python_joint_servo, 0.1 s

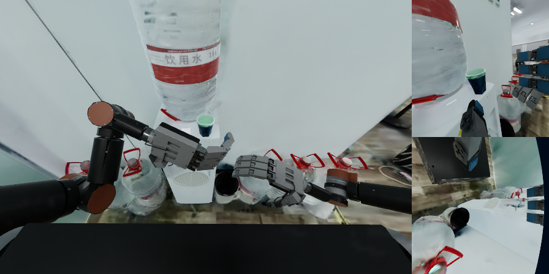R joints 145 -43 -15 82 -139 -62 16, 372 -225 686, 11 35 -93, -78 -55 -30, 139, tips -102 -34 150, -161 -197 129, -134 -218 126, -104 -235 124. L joints -125 -105 -80 93 -70 -106 -47, 463 32 910, 93 -31 -22, -26 -94 20, 110, tips -104 45 145, -138 176 141, -108 191 140, -76 201 139. Torso joints 350. Base. Head 0 48. Camera 129 -1 1292, 67 0 -74, 0 -100 0
right.servo_j([2.536, -0.748, -0.267, 1.429, -2.429, -1.077, 0.287])
right.gripper.move(0.139)
right.move_thumb(-0.102, -0.034, 0.150)
right.move_index(-0.161, -0.197, 0.129)
right.move_middle(-0.134, -0.218, 0.126)
right.move_ring(-0.104, -0.235, 0.124)
left.servo_j([-2.185, -1.825, -1.396, 1.629, -1.226, -1.849, -0.828])
left.gripper.move(0.110)
left.move_thumb(-0.104, 0.045, 0.145)
left.move_index(-0.138, 0.176, 0.141)
left.move_middle(-0.108, 0.191, 0.140)
left.move_ring(-0.076, 0.201, 0.139)
torso.move(0.350)
base.move(0.000, 0.000, 0.000)
head.move(0.000, 0.835)

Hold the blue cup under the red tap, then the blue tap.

right.servo_j([2.577, -0.759, -0.284, 1.441, -2.459, -1.060, 0.316])
right.gripper.move(0.140)
right.move_middle(-0.134, -0.218, 0.125)
left.servo_j([-2.227, -1.837, -1.391, 1.605, -1.224, -1.843, -0.846])
left.gripper.move(0.114)
left.move_thumb(-0.103, 0.045, 0.145)
left.move_index(-0.138, 0.175, 0.141)
